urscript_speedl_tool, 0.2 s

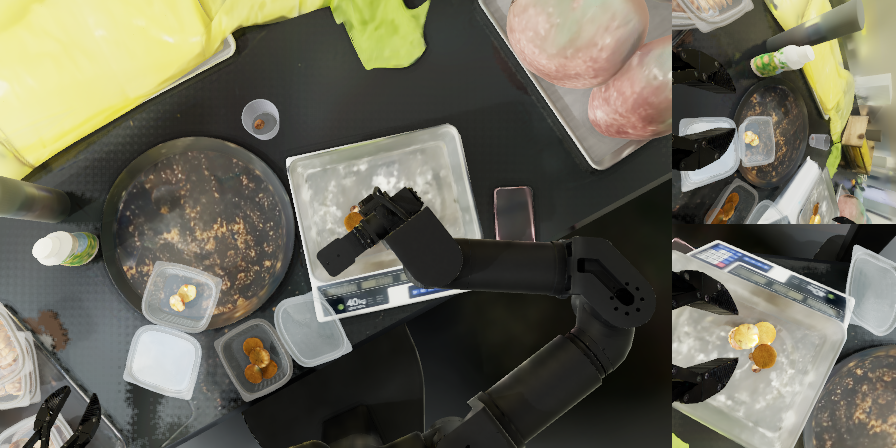R 79 1218 60, 0 100 0, -61 1 80, 54. L -457 1180 -248, 22 57 79, 96 0 -27, 43. Camera 1396, 0 100 5, 100 0 0

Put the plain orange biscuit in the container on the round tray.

speedl(in_tool([-0.005, 0.004, 0.051, 0.00, 0.00, 0.00]), a=5) # right
rq_move(124) # right
speedl(in_tool([0.000, 0.000, 0.000, 0.00, 0.00, 0.00]), a=5) # left
rq_move(149) # left
